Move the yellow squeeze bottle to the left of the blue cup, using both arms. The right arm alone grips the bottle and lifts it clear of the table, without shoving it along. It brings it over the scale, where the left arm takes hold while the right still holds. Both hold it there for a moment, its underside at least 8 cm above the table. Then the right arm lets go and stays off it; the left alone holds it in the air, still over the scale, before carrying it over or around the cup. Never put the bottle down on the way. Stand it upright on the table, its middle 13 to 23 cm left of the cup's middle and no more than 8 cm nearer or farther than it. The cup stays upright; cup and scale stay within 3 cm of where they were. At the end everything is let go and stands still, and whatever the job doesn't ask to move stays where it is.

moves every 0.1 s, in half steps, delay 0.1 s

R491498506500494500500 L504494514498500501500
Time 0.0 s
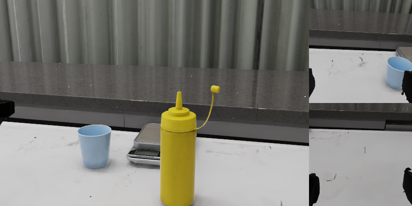C516 R568552350522529593598493479100 L425543390524514596597498476100

R480496511500488500500 L507490527496500501500
R460492523500476500500 L511482541494500502500
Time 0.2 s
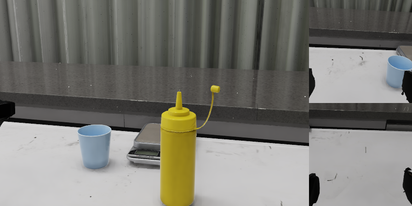C516 R567553351520530593598493481100 L425544391524516596597498476100

R446484531504468499500 L515474550497500503500
R432478534506460498500 L526464559501504504500
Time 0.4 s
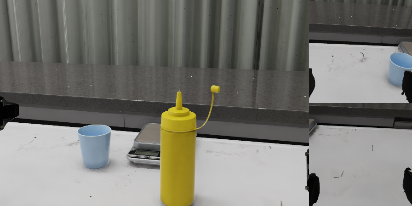C516 R565553351516531594599494485100 L426545393523520595597498477100

R424474534508456498500 L536448567505508505500
R425474530508458498500 L553434569511516503500
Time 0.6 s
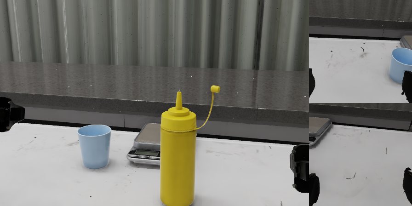C516 R558553355502532595600495500100 L427548397524527593597499476100

R428474525510462497500 L566432570513522503500
R439474520510470499500 L563438560513522503500
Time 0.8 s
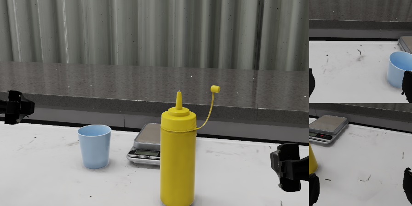C516 R552553356490532594599495512100 L431546402527528592596501472100

R441472518509472502500 L572440555512526499500
R438472516508472506500 L578442554511530495500
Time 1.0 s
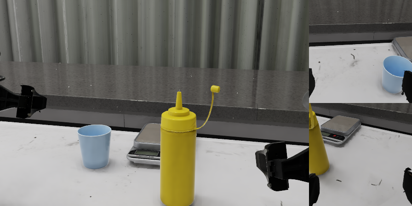C516 R547552358482532593598494521100 L436544406532529590594503466100

R434470515508472508500 L583442555511530493500
R428462517510474514500 L586444554510532491500
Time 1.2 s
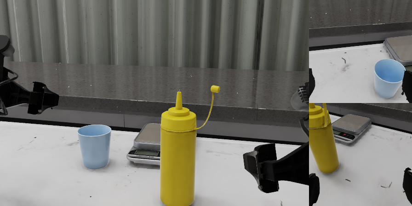C516 R542553358474533591596495529100 L442544410539530587591503458100

R423458520509476520500 L586444552508530492500
R427454521508480523500 L579446548508528492500
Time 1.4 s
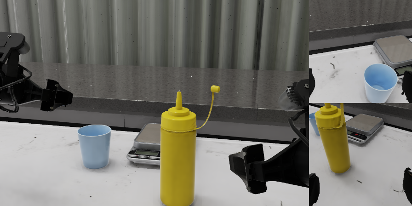C516 R536553358466533588593498537100 L448544413547532583587503450100

R431452528510486522500 L580446545508530490500
R432450532509492520500 L584446546508532490500
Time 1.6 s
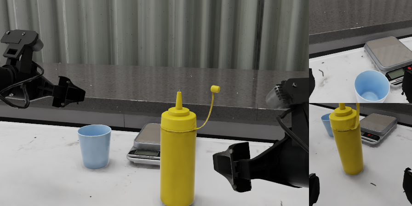C516 R530553358459533585591504542100 L454543417553532578582502443100

R441452534511496518500 L577446542508528490500
R452456537512504515500 L577446542508528492500
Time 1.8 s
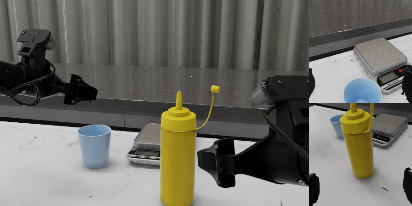C516 R525553360455533583589509545100 L461543419561533572576500436100

R455462541513508511500 L580448543506530492500
R462462535515508509500 L568448538506524492500
